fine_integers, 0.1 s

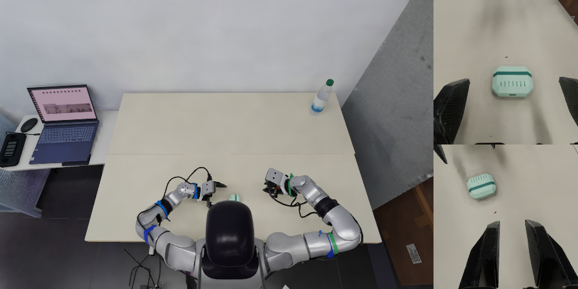R 259 -148 140, 25 62 -75, 93 -36 1, 20. L 250 11 63, -2 -93 -35, -100 2 -1, 79. Camera -98 26 1049, 52 1 -85, 0 -100 -2
25873,-14781,13971,-21546,-14851,-8293,1953,25002,1128,6330,14511,-14879,10099,7878

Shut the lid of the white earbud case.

done
